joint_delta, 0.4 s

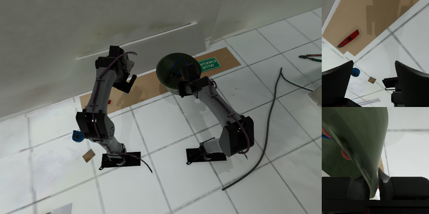R joints 20 77 64 -46 8 101, 326 -105 177, 53 4 -85, -84 -9 -53, 13. L joints -7 93 95 -73 -5 19, 324 213 215, 33 4 -94, -41 -89 -18, 87. Camera -173 11 945, 46 -1 -89, -6 -100 -2

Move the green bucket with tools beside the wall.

R409407413476416378487 L444541468546464544500
